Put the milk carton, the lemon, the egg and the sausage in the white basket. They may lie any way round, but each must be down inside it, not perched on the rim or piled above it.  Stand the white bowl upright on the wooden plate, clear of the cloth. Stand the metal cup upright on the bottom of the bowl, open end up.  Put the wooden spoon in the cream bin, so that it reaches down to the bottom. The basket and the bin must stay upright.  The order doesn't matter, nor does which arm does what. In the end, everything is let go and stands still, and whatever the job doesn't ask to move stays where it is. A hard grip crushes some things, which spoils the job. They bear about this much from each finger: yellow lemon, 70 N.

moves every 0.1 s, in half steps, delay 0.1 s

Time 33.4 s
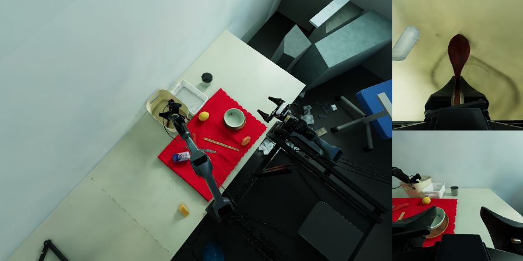C575 R602792366425519563565502576100 L460829365470580552593537497009

hold
hold
hold
hold
hold
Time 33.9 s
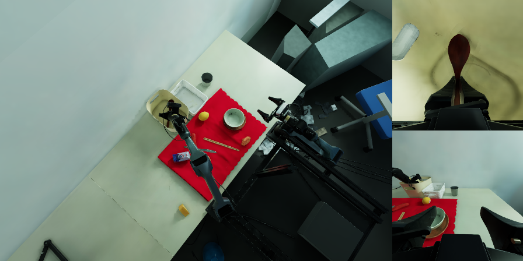C575 R602792366425519563565502576100 L460830365470580552593537497009

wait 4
L500500500498500501520
L500500500498500501520
L502500499498500501514
L503502497
L503504497
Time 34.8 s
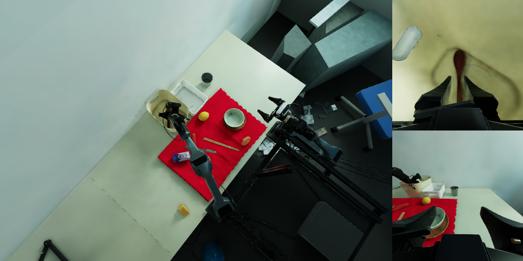C575 R602792366425519563565502576100 L460829365470580552593537498028

hold
hold
R490486495502492490476 L502482499
R479472489504484480476 L500460500
R470460487506478471488 L498432501504500502500
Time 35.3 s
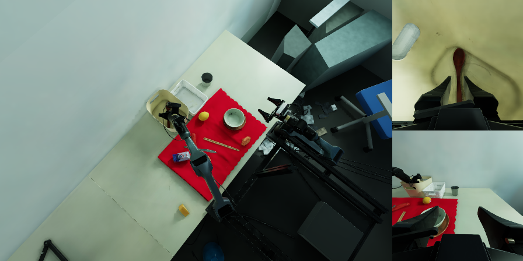C575 R601791366424521562563501578083 L460829365469580551593537498028

R465458488509476465500 L497412500508500503500
R472470490507480472500 L497424500508500503500
R469474490506480473500 L492422491510496502500
R464474489505478472500 L486420481511492501500
R465476491504480475500 L483428478510490499500
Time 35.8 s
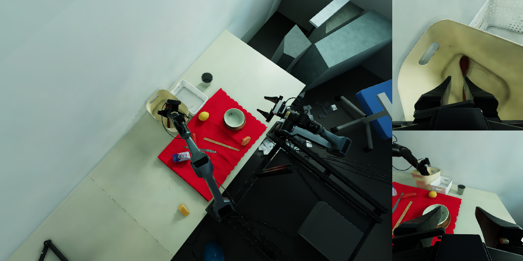C575 R595783364420533551549486586077 L459815365468578554592539500028

R460474490509478474500 L478428469511486498540
R455476489509476471500 L474426462511484498540
R462480491510480475500 L475442466510486496540
R454480490512478474500 L473442460510484496537
R444480488513474470500 L472442453510482496524
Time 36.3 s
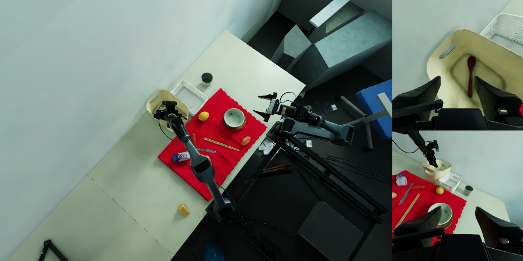C575 R586777361420545539531475592077 L456803358464576555593536511084

R432480483515468466500 L471442443510480494508
R428482478518466466500 L468440440510478494500
R424488474518464466500 L469444437510476494500
R423494470516466467500 L472450434509476492500
R423500467516466467500 L473458430511476491500
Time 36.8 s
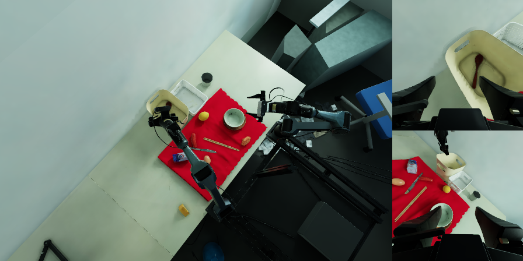C575 R572773357424559527502461592076 L450792346460575553592530527099

R423504464516466470500 L471462427511476491500
R427508463517466471500 L469468426511474491500
R429512461517466471500 L469472426512474492500
R430516457519468473500 L471478427512474492500
R432518453517468474500 L469482426512474492500
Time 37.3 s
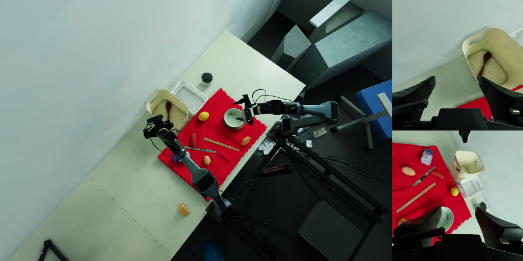C575 R555774349432572516471454584076 L445787330456575549587523544099

R436522452516470475500 L468488427512472492500
R439526452517470477500 L469492426513472491500
R442530450517470477500 L468500427515472492500
R444532448518470478500 L468504427513474494500
R448536447518470478500 L469508429513474494500
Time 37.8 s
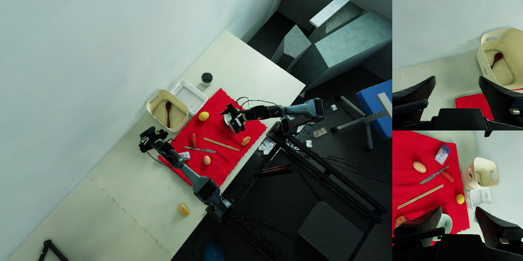C575 R541779338442581509446453570076 L438787314451576544577514562099

R451538447518470478500 L472510429515474492500
R455540446518470478500 L476512428515472492500
R458542444517470480500 L476512428515472492500
R463544442518472481500 L480512432513474494500
R465546443517472483500 L483510435514474495500
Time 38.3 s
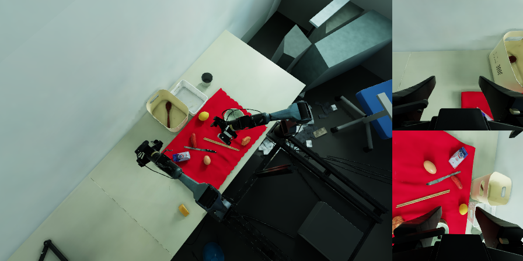C575 R530787325452587507426455551076 L434791298448576539565505576099

R470548444517472483500 L490504458511484498500
R471548443517472483500 L493496483508492501500
R475550442517472483500 L495490497504496502500
R478552442517474483500 L498490504
R482554444517474483500 L498490504
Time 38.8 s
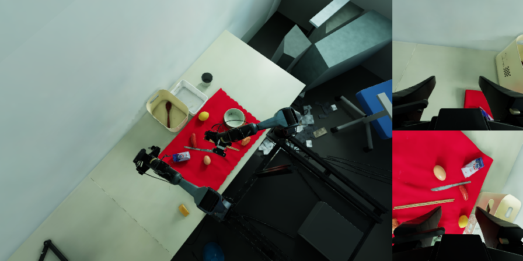C575 R524797312461592507413461531076 L432793291446576537557500582099

R485554444518474484500 L498490504
R489556443518474484500 L498490504
R492556446517474485500 L498492504
R496538466512482489500 L498494504
R499534472511484491500 L500496503
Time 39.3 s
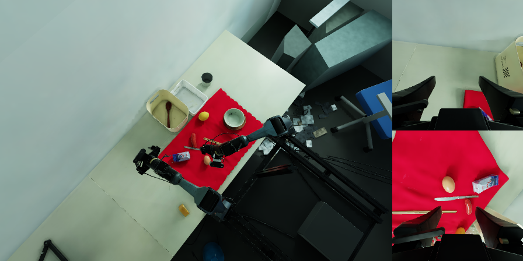C575 R521809299469595509406468510076 L432792291446575537556500583099

R499530474511486491500
R499532474511486491500
R501526480509488492500
R502522485508490493500
R502518487509492495500
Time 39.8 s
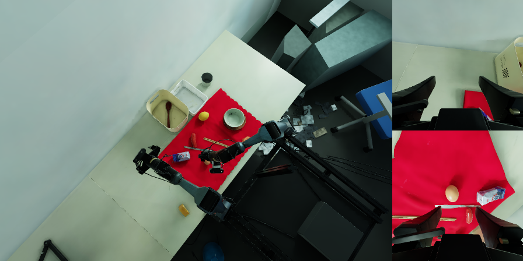C575 R520815292472596510404472499076 L432792291445575537557500582099

R502516490507492496500
R503514492506494495500
R502512493506494495500
R502512493506494495500
R505514493506494495500
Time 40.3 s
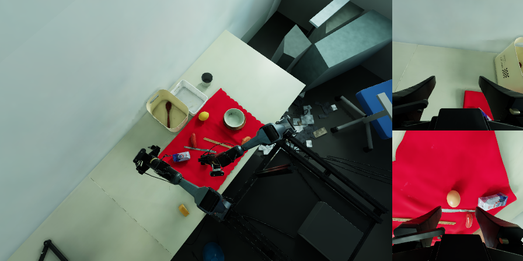C575 R520818289474596511404474494076 L432792291445575537557500582099

R505512496505496496500
R503506500505498496500
hold
hold
R503500503
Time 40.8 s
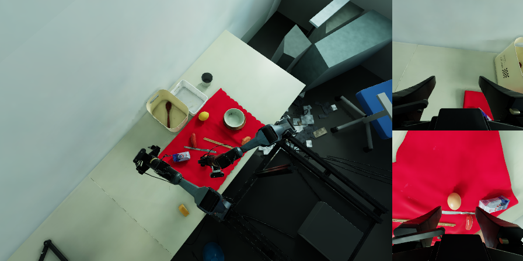C575 R520820288475596512403476492076 L432792291445575537557500582099

R503502503
R503502503
hold
hold
hold
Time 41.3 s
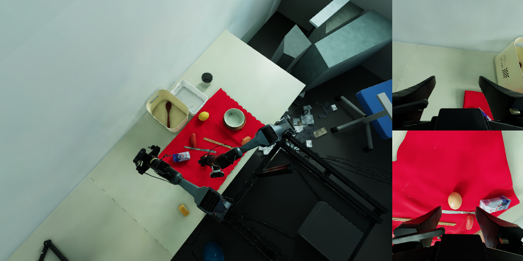C575 R520820288476596513403477491076 L432792291445575537557500582099

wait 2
R500516503500500497500
R497534505501502492500
R495548507499502490500
R495552510499504490500
R495548510498504491500
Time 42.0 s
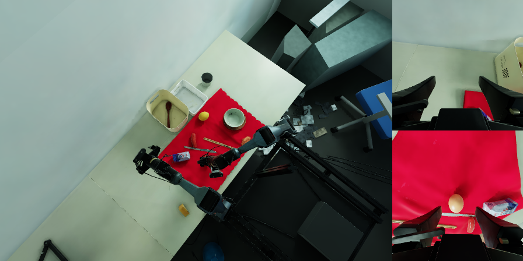C575 R520825289479597515402481490076 L432792291445575537557500582099

R494542505496504495500
R491536502
R490532501
R492528499496502501500
R494524500
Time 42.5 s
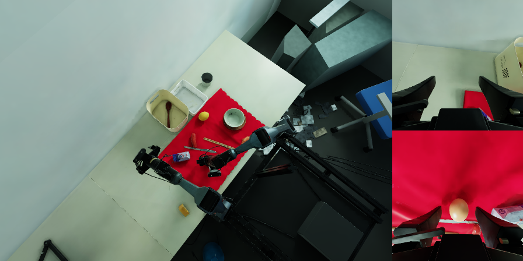C575 R520833290483597516402484491076 L432792291445575537557500582099

R496516501
R497510503
R497508503496504501460
R498506501496504501460
R498506501496504501460
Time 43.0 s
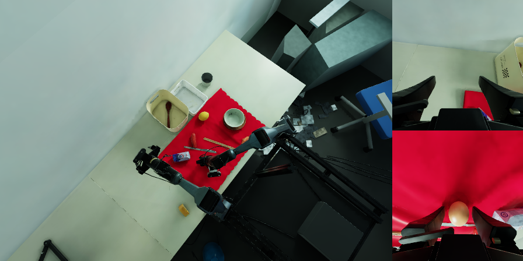C575 R519835290483597515402484491052 L432792291445575537557500582099

R498506501496504501460
R498504501496504501460
R498504501497502500460
R500504503499502498460
R501486502498500501490
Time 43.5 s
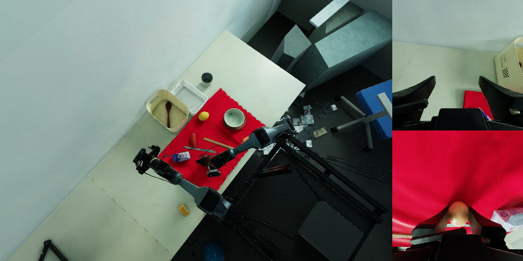C575 R519835290482597514402483492041 L432792291445575537557500582099

R501468502
R501438502500500506490
R500410500498500510490
R502386499495500515490
R504380499493498517490
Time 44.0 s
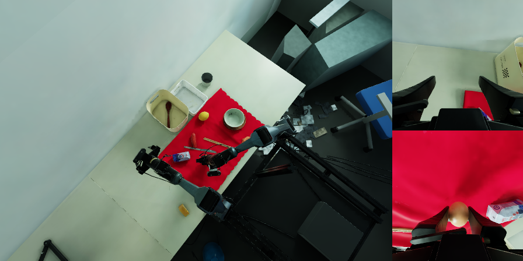C575 R518828291479597512402480493041 L432792291445575537557500582099

R504414499496498511490
R504450499
R507478499
R506484498
R506482498
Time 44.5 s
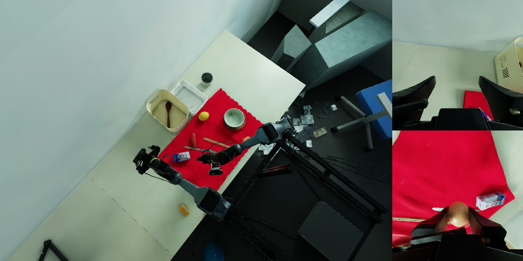C575 R518817291473596510404474494041 L432792291445575537557500582099

R506484498
R503484497
R502486496
R499490496
R497494497
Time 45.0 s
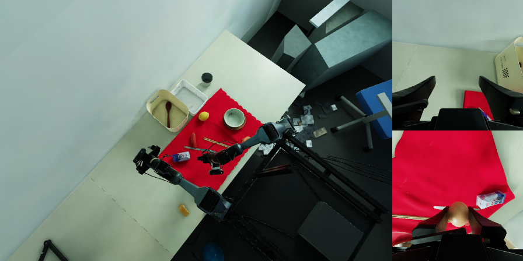C575 R519816291474596510404474494041 L432792291445575537557500582099

R499496498
hold
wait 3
R501500523493496495490
R504500544485492489490
R507496566477490486490
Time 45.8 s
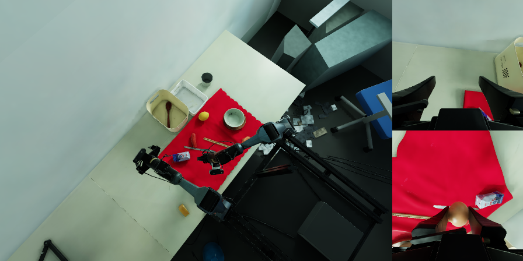C575 R519815292474596509404475492041 L432792291445575537557500582099

R506494580470490487490
R502488581465490494490
R498484579465490499490
R491484577471496507490
R485484577477502510490
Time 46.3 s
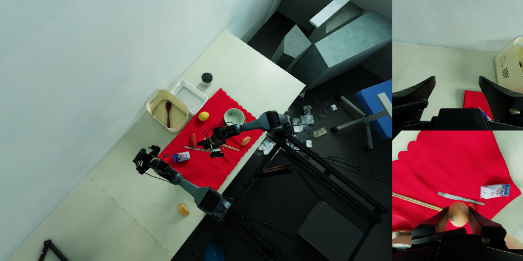C575 R520812309482597487402481490041 L432792291445575537557500582099

R481486578485510513490
R478488581491516514490
R475492583495520512490
R473494585498522513490
R475496586502526511490
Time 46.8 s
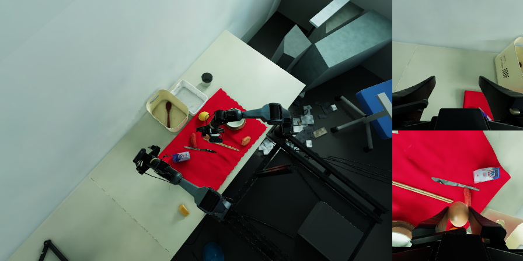C575 R517808325473594481404473500041 L432792291445575537557500582099

R475496586504528510490
R476496591506528510490
R476496593508530512490
R474494598511532512490
R472492599511534512490
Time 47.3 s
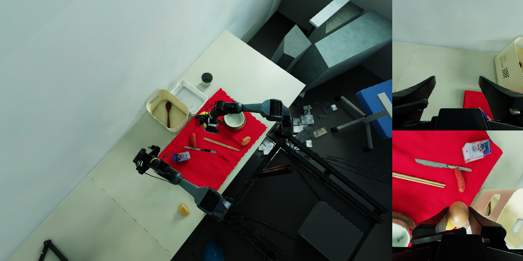C575 R513807341465593489407466515041 L432792291445575537557500582099

R472492599511534512490
R472494599511534512490
R474498598509534513490
R473500596508536515490
R470498596506536516490
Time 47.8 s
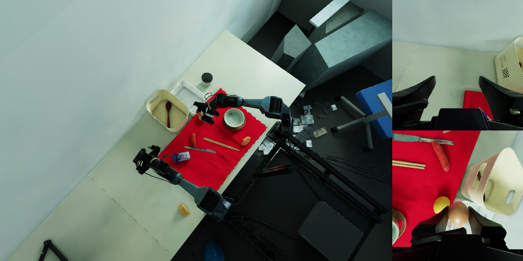C575 R509804359456590504415458532041 L432792291445575537557500582099

R467496596505536517490
R466494594500536518490
R463494594496536520490
R456494589490536522490
R452494585486536526490
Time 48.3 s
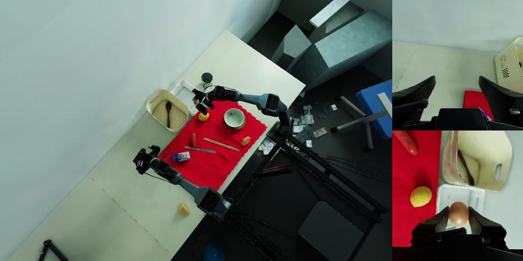C575 R503801377449584516430448550041 L432792291445575537557500582099

R444494573478536530490
R439496561471534531490
R434498543465528530490
R433500530461524532490
R435508523460520530490
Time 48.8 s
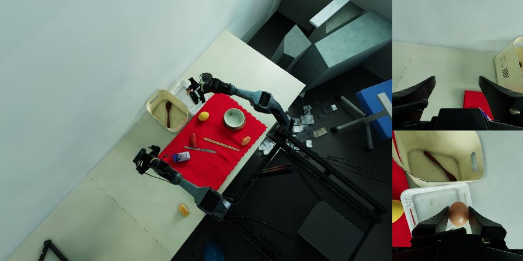C575 R492799389438576516453447571041 L432792291445575537557500582099

R436516521456518528490
R442538522457516524490
R448558519459514520490
R462580517467512511490
R472590514473510505490
